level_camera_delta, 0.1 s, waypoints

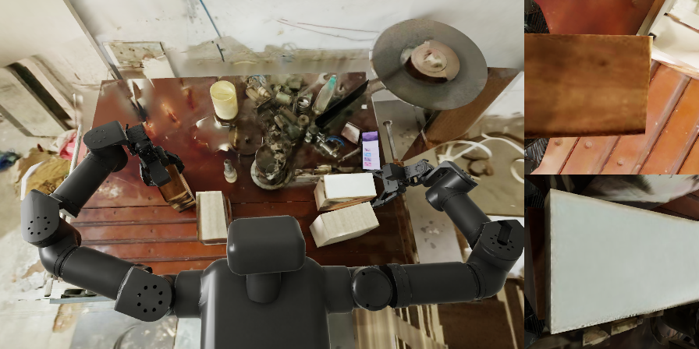R 357 1084 360, -63 78 -3, -5 0 100, 75. L -351 1020 396, 6 99 -10, -86 0 -51, 82. Camera 1156, -1 93 38, 100 1 0

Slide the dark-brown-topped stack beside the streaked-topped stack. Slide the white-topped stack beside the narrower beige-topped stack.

R520500493500510500476 L503501489500505500472
